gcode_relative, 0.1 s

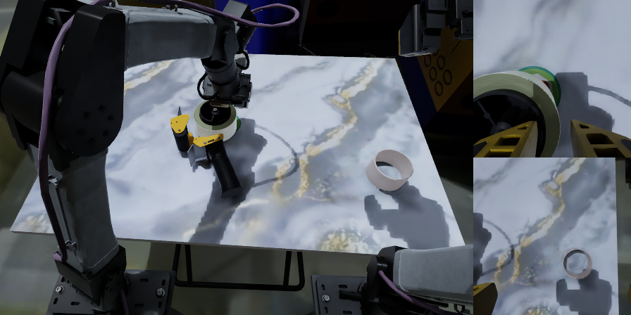R 279 -277 321, 48 0 -88, -2 -100 -1, 94. L 400 30 89, 33 -12 -94, -15 -99 8, 24. Camera -76 4 565, 56 2 -83, 3 -100 -1

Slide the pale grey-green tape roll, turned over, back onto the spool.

T1 G91 G1 X0.0 Y0.0 Z0.0 A0.0 B0.0 C0.0 S94.4
T2 G91 G1 X-1.6 Y0.7 Z7.5 A0.1 B0.3 C0.0 S24.9
